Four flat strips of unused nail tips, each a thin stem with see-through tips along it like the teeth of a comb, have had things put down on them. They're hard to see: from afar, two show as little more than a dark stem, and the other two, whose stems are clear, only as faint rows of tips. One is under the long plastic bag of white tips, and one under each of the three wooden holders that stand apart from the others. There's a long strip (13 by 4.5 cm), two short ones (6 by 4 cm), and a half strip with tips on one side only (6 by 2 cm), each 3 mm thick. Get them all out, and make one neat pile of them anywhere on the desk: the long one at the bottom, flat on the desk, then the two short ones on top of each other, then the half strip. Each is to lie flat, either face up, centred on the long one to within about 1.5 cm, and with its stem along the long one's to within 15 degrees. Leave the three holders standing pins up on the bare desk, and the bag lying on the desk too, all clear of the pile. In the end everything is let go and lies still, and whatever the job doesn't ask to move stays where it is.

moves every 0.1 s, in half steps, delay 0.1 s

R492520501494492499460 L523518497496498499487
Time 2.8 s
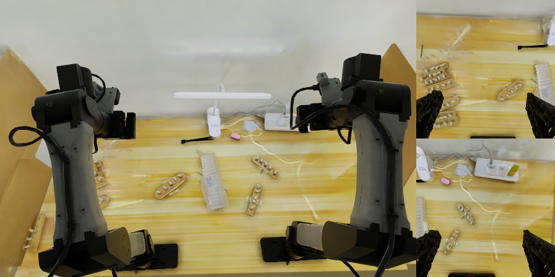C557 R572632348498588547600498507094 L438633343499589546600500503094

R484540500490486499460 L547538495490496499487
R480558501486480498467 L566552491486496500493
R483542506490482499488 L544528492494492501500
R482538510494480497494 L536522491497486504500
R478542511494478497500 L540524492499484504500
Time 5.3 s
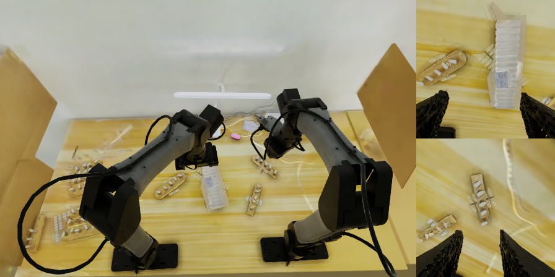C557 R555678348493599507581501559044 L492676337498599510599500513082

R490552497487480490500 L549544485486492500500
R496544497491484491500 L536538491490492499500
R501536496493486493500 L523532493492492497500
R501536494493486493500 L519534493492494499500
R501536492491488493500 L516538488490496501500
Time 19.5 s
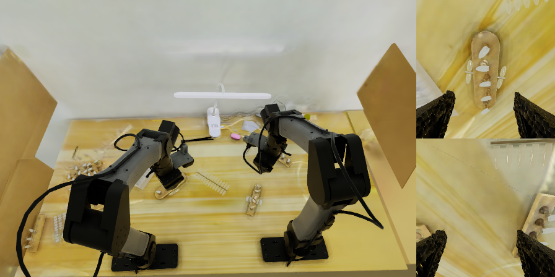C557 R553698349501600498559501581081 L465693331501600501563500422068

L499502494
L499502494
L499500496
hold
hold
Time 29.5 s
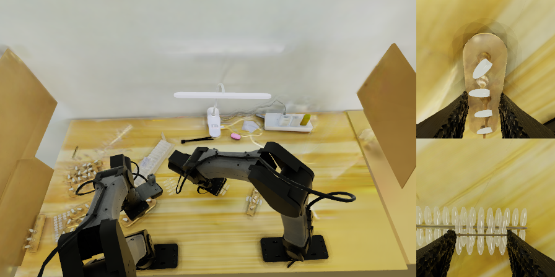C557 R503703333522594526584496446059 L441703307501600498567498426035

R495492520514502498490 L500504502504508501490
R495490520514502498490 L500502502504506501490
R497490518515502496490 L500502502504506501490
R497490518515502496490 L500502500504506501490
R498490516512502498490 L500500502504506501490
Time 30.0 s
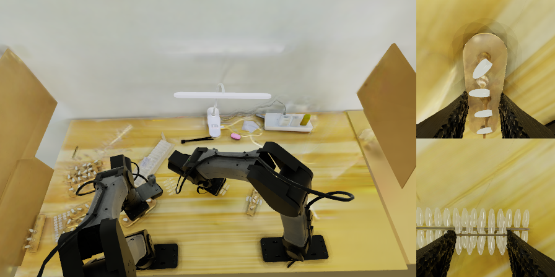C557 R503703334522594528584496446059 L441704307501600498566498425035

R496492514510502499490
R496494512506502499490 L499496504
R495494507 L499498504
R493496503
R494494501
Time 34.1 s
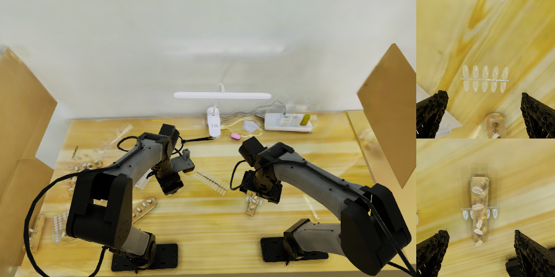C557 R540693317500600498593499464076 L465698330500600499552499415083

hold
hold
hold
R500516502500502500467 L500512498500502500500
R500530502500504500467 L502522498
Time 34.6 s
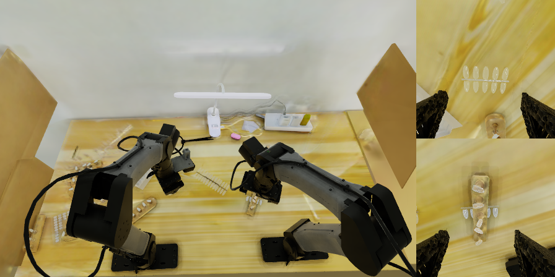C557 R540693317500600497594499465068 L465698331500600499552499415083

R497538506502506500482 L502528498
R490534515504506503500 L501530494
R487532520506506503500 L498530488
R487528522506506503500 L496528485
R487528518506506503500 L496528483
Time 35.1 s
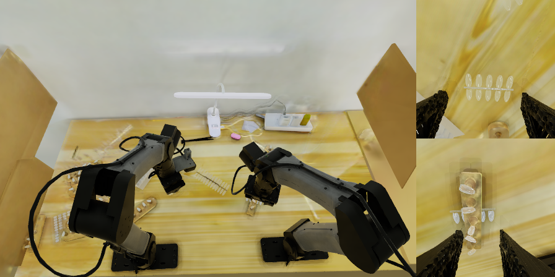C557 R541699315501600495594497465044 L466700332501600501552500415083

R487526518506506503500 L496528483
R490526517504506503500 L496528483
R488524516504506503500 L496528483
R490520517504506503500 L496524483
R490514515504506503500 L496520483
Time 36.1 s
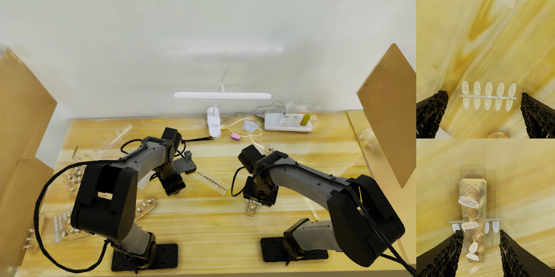C557 R540703316500600497593499464044 L466704332501600501552500414083

R495504507 L495506491
R497502506 L495504493
L496500497
hold
hold
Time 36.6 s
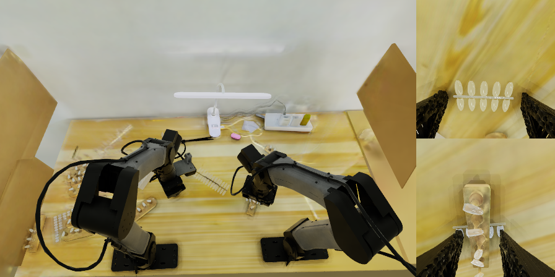C557 R539704317500600498592500461044 L466705331500600499551499414083

hold
R502500500500498500467 L496500497500500500468
R502500500500498498467 L496500497500500502468
R502500500500498498482 L497500495500500500483
R502500500500498500489 L497500495500500500487
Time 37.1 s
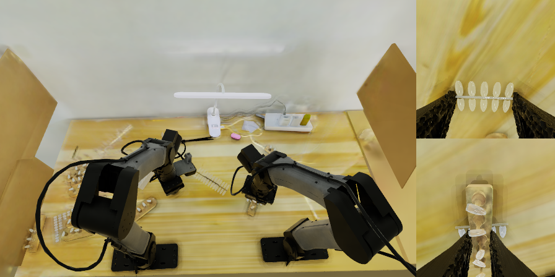C557 R539704317500600498592500461022 L466705331500600499551499414065

R502500498498498500489 L499500496500500500487
R502500498498500500489 L499500496500500500487
R502484498 L499474496
R502470498 L499448496
R519462497 L526438500500490500490
R533454495500498500490 L557430512502480500490
R541454496 L572438518504474501490
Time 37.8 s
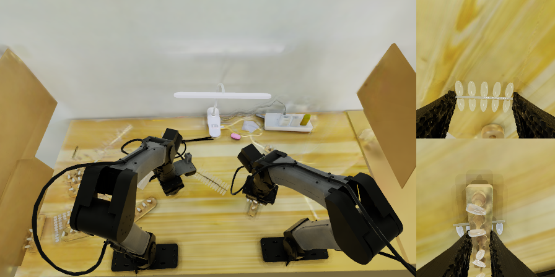C557 R541703317501600497592498461022 L467702330500600498552498415065

R550462493502494500490 L577456513502466500490
R558474490500492500490 L576476507498460502490
R561482486500490500490 L578488507496458501490
R561496481498490498490 L581488514498456502490
R558506474496488497490 L582486518500454500490
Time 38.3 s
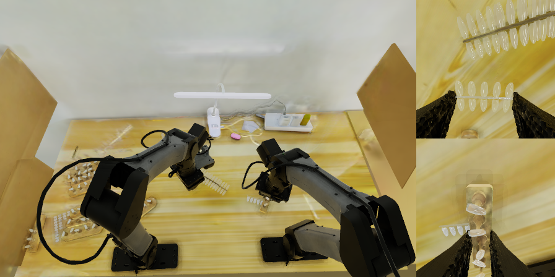C557 R550698318499600499591501459022 L484697332499600499563500423065

R552510475496488497490 L578486517502458500490
R537506481498488500490 L557486512500466500490
R522506487500488500490 L545496511500470500490
R513510492500490500490 L537502511500472500490
R509512493502494500490 L537506511500476500490
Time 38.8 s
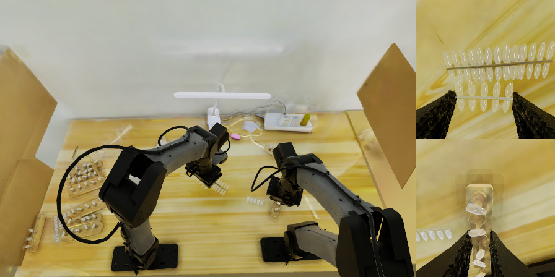C557 R558700314500600497592499462022 L496698333499600499576500435065

R506510501 L536504513502480498490
R505508507506496501490 L536500517505482497490
R505506509506498501490 L534498519507486495490
R505506509 L529500522507490495490
R503508507 L525502524507492495490
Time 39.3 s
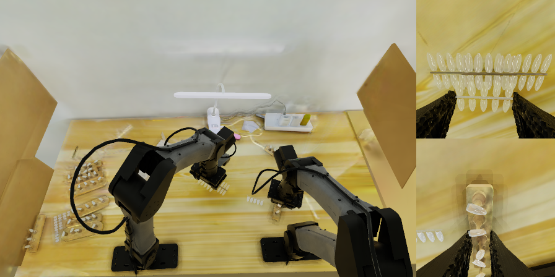C557 R559703313500600496593499464022 L499701332497600496582501443065

R503510505 L523506523507494495490
R503510505 L521506521507496495490
R501506504 L519502519507496495490
R501504506 L518498517505498495490
R501502506 L514498514505498497490
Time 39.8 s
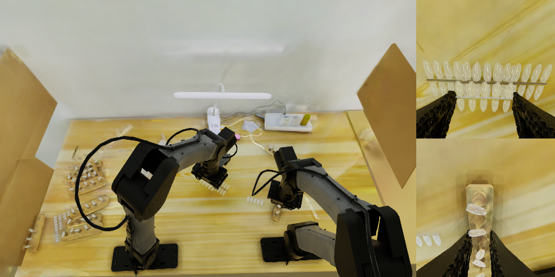C557 R559704313500600496593499464022 L500702333498600497583500444065

R501502504 L514498512
R502502502 L512498512
R502500502 L512496512
R502500502 L510494512
R501498504 L511492510
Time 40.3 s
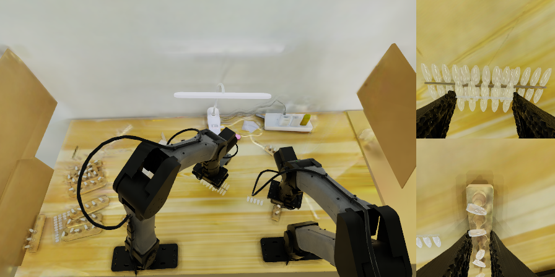C557 R559704313500600497593499464022 L501703334498600498583500444065

L507494507
L504498503
hold
hold
hold
R500488502502500500540 L498470500500500500518
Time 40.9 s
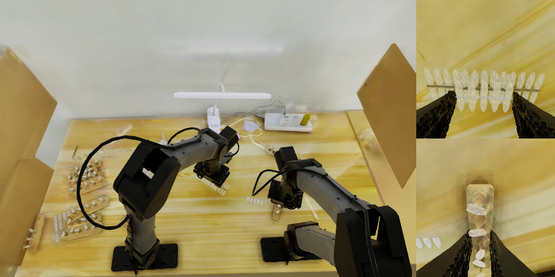C557 R559704314500600497593499464022 L502702335499600499583500445065

R500476502502500500540 L498440500500500500518
R500462500500500500540 L469430493500500500514
R498450500498500500521 L434434482
R498442500498500500513 L409440473
R484448498 L391456470493502503500
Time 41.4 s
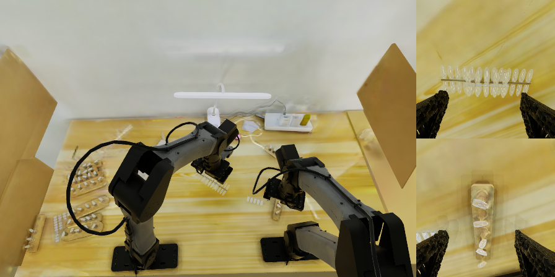C557 R559700315500600500593500464078 L501694337501600502584500446082

R473456494494498499500 L386474465491504505500
R463462493494496499500 L384486461491508507500
R473470494494502499500 L416490464491510505500
R468480495494504499500 L420488464493510503500
R462486497494506499500 L416488466496510501500
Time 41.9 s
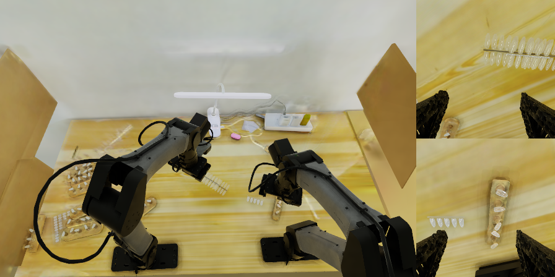C557 R555694316499600501595501469079 L484689336500600501586500449082

R451488501494504499500 L398488461494508501500
R465486503496506499500 L420488466496508501500
R465490507496508499500 L426490465494512501500
R459492506498506500500 L423492461494514501500
R450494509 L411492459492510501500
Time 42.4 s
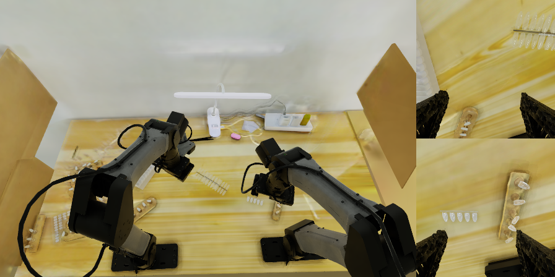C557 R548694315500600498596499471079 L470688336500600502586501448082

R458494512 L427492461494510501500
R467500516502508502500 L443494461494512501500
R474504514504508503500 L451496461492512501500
R476508515502506502500 L451496461492510501500
R478508511 L455496461494508501500
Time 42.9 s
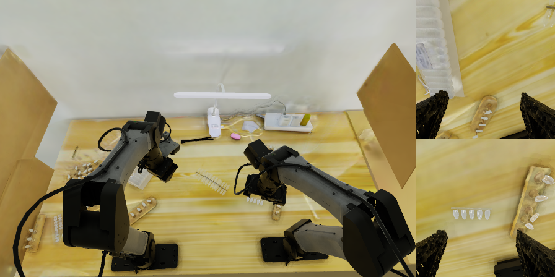C557 R543695316501600497596498472079 L457686335500600502586501448082

R480510509 L465496463494510499500
R483508506 L471496462494510499500
R483508504 L473498464494508499500
R486508502 L477498464494508499500
R488510500498502500500 L477498464492506499500
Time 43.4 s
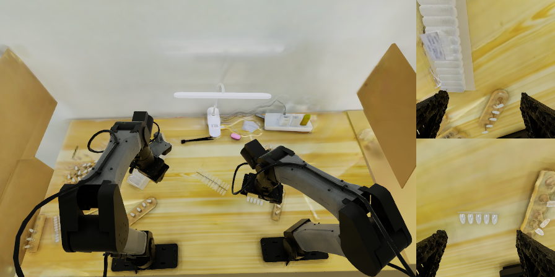C557 R541696317500600499596499472079 L451686334500600502585501447082

R488512498 L477498462492506499500
R490510497 L483498463492506499500
R492508497 L491498466494506499500
R497508495 L497498467494506499500
R497508493 L497498467494504499500
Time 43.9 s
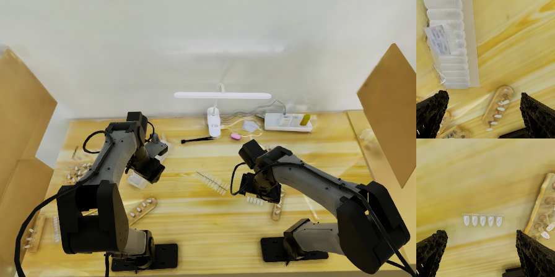C557 R540697318500600500596500472079 L448686333500600502585501447082

R497508493 L497498467494504499500
R497508493 L497498467494504499500
R497506493 L496498471494504499500
R499504496 L497500481
L499502490
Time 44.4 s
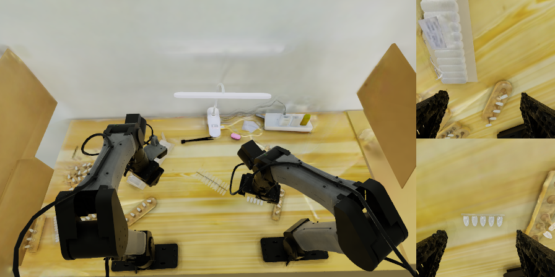C557 R539698317501600498596499471079 L448685330500600500584500445082

L501502496
hold
hold
hold
R500512498
R501520496
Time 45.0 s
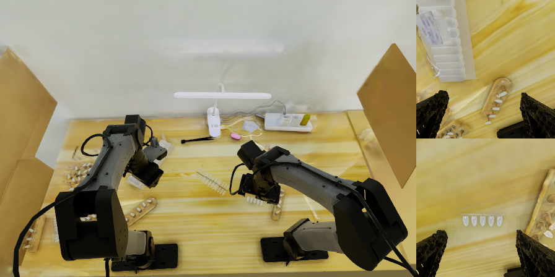C557 R539698317501600498596499470079 L448685329500600499583499445082

R501526496
R498520500
R495516503
R495514505
R495516505
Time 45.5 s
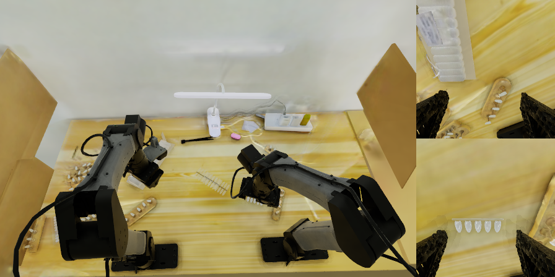C557 R540703316502600497596498471079 L448685329500600499583499445082

R495516505
R495514503
R495508503
R495502503
R495500503
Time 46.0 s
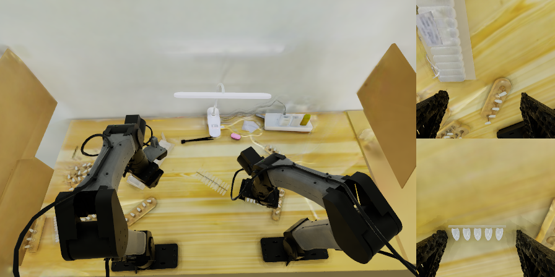C557 R540705316502600497596498471079 L448685329500600499583499445082

R495500503
R495500503
R495500503
R495500503
hold
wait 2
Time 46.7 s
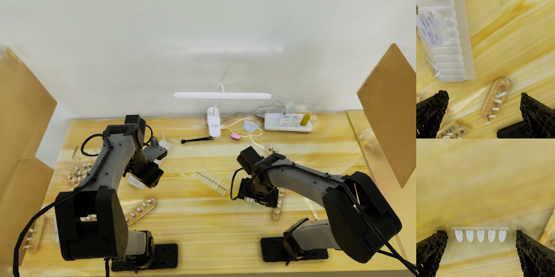C557 R540705317501600498596499471079 L448685329500600499583499445082

R500500498500500500468
R500498498500500500468
R500500498500500500482
R502500498500500500489
R502500498500500500489
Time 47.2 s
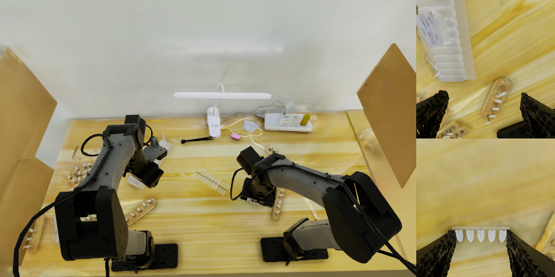C557 R539705317500600498596499471059 L448685329500600499583499445082

R502500498500500500489
R500468498
R500438500
R474430512500506500490
R445432530502512500490
R429450532498518500490
R429472530494522497490
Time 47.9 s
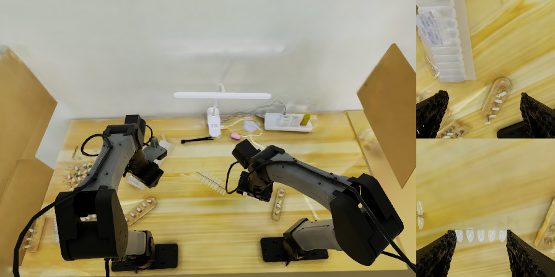C557 R534697320499600500595501470059 L448685329500600499583499445082

R429484532494526497490
R426488534496526497490
R446490527498522498490
R443490528500522498490
R439490530498522498490
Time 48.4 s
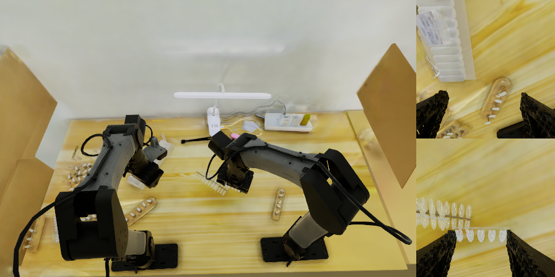C557 R519696326500600498591500459059 L448685329500600499583499445082

R426490538498522498490
R443490530500518498490
R456500522498518498490
R467506516498516498490
R467512518497514495490
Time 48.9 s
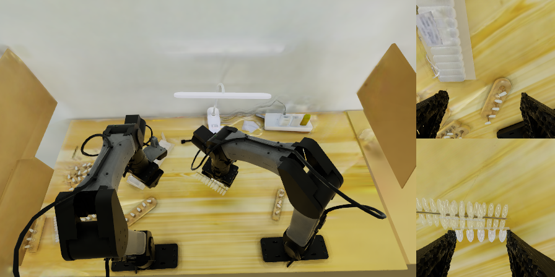C557 R507696332499600499587500450059 L448685329500600499583499445082

R467510518498512498490
R469506518500510498490
R474502514500510500490
R482500514500508500490
R488504510
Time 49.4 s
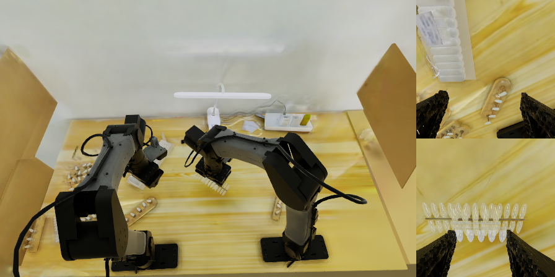C557 R503699334500600498584498445059 L448685329500600499583499445082

R491508509
R491512509
R491516509
R491514509
R493512507
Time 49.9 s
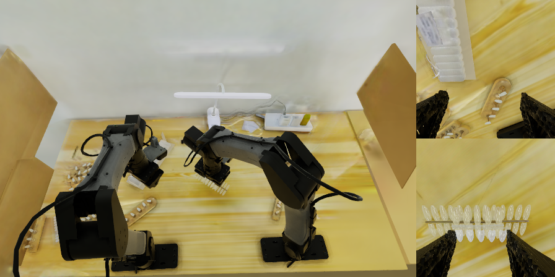C557 R502700335500600497583498444059 L448685329500600499583499445082

R495510505
R495510503
R497510504
R497510504
R498506502
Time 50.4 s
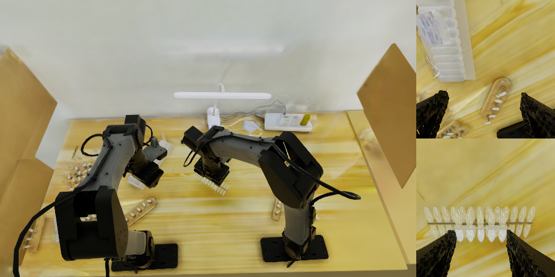C557 R501701335500600498583499444059 L448685329500600499583499445082

R497502504
R497498504
R497498504
R498498502
R498498502
R498498502
R498498502
R498498502
R498498502
R498498502
R498498502
hold
R498474502500498500518
R500452500500498500518
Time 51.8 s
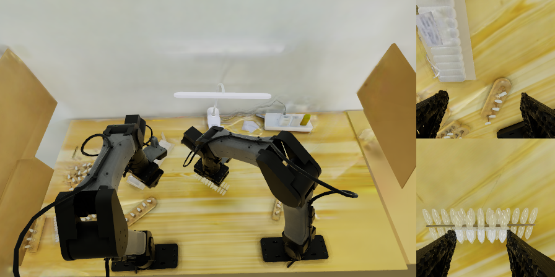C557 R501702336500600498582499443060 L448685329500600499583499445082

R507414497500496498513
R518390486499494496500
R525408481497496495500
R527432480497496495500
R529464478497496493500
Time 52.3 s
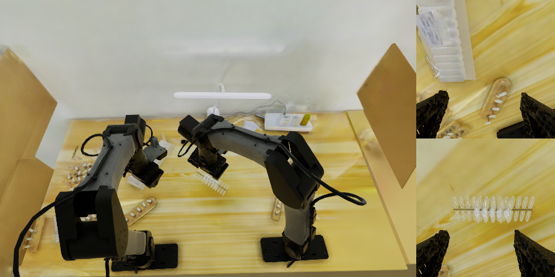C557 R498689338498600500583502444075 L448685329500600499583499445082

R527478482497496493500
R522480487499496496500
R520478489
R515480492
R511484495
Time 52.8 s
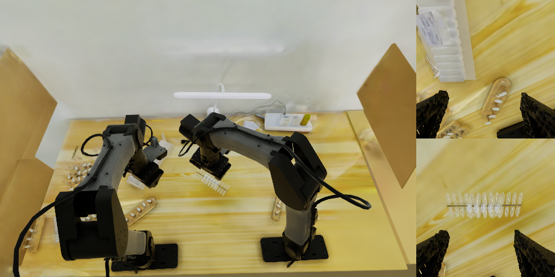C557 R500687336500600497583498444075 L448685329500600499583499445082

R508494499
R506502501
R504504503
R502504500
R502504500
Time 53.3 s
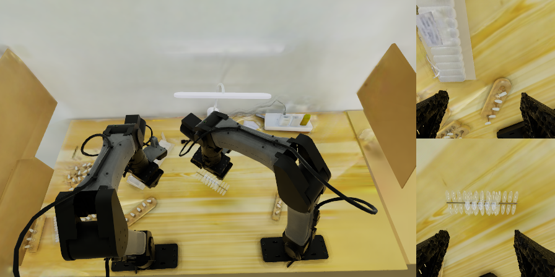C557 R501685335500600498584499445075 L448685329500600499583499445082

hold
hold
hold
hold
hold
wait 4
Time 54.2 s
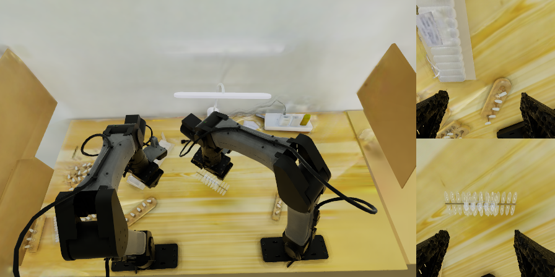C557 R502686335501600498584498445075 L448685329500600499583499445082

hold
hold
hold
hold
hold
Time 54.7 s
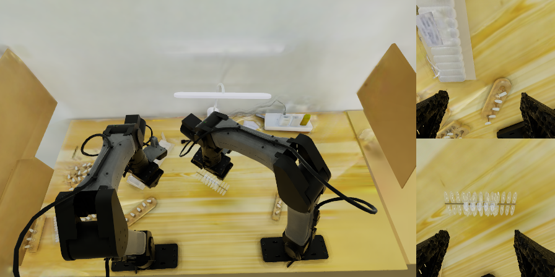C557 R502686335501600498584498445075 L448685329500600499583499445082

hold
hold
hold
hold
hold
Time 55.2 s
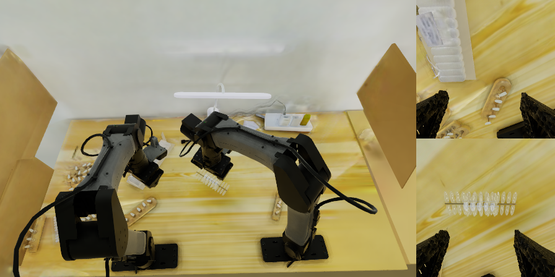C557 R502686335501600498584498445075 L448685329500600499583499445082

done
